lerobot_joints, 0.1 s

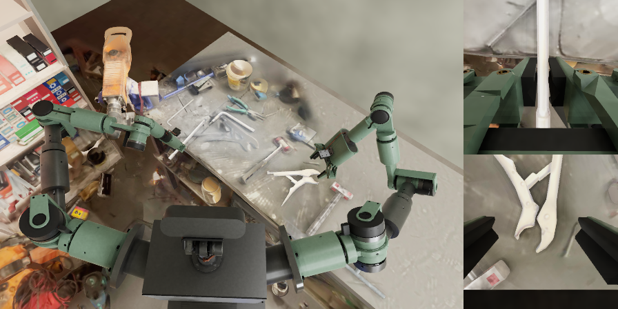R joints 144 -42 -91 -102 101 130 -41, 351 -381 83, -7 32 -94, 97 23 1, 73. L joints 0 56 -5 -118 -72 76 -69, 459 173 19, 29 -19 -94, -54 -84 1, 11. Camera -161 -46 1072, 49 0 -87, 3 -100 2
{"right_j1.pos": 144.4, "right_j2.pos": -42.1, "right_j3.pos": -91.0, "right_j4.pos": -102.0, "right_j5.pos": 100.6, "right_j6.pos": 130.1, "right_j7.pos": -41.3, "right_grip.pos": 97, "left_j1.pos": -0.4, "left_j2.pos": 56.4, "left_j3.pos": -5.4, "left_j4.pos": -118.5, "left_j5.pos": -72.4, "left_j6.pos": 76.4, "left_j7.pos": -69.4, "left_grip.pos": 14}

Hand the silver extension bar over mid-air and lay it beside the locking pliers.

{"right_j1.pos": 146.8, "right_j2.pos": -44.0, "right_j3.pos": -92.3, "right_j4.pos": -101.5, "right_j5.pos": 99.7, "right_j6.pos": 129.8, "right_j7.pos": -38.0, "right_grip.pos": 92, "left_j1.pos": -4.7, "left_j2.pos": 56.5, "left_j3.pos": -8.0, "left_j4.pos": -117.5, "left_j5.pos": -78.3, "left_j6.pos": 78.6, "left_j7.pos": -67.2, "left_grip.pos": 0}
